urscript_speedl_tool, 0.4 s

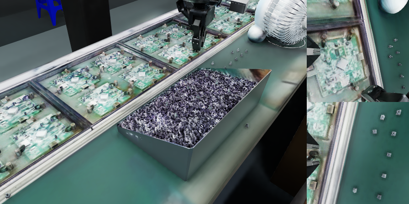R 151 379 755, 1 100 0, -49 0 -87, 21. L 167 390 907, 31 82 -48, -84 0 -55, 0. Camera 404, 0 64 77, 100 -1 0

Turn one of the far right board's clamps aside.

speedl(in_tool([-0.001, -0.003, 0.013, 0.00, -0.01, 0.15]), a=5) # right
rq_move(247) # right
speedl(in_tool([-0.005, 0.000, 0.003, 0.00, 0.00, 0.00]), a=5) # left
rq_move(255) # left
